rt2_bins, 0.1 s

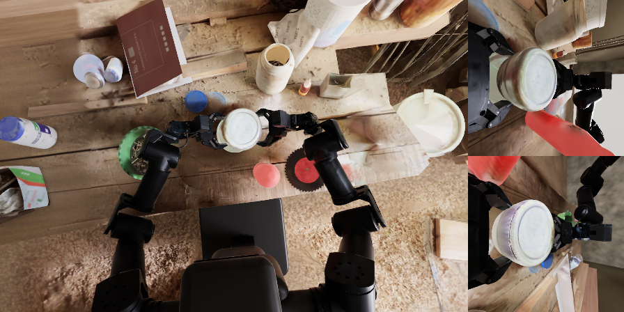R 440 -105 71, 5 85 -52, 100 -6 0, 98. L 445 -3 69, -3 -86 -51, -100 3 1, 96. Camera 287 -45 940, 7 3 -100, -10 -99 -4

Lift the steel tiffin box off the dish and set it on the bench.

0 128 118 128 128 128 128 29 128 118 128 128 128 128 31
